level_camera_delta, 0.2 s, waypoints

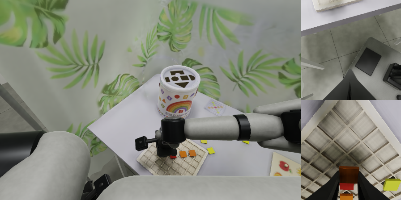R 56 580 264, 0 100 -1, -10 1 100, 24. L -130 594 119, 60 71 37, 53 0 -85, 0. Base. Camera 619, 0 72 69, 100 0 0

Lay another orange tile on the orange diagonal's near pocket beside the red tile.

R501506500500500500496 L500500500500500500500 B500500500
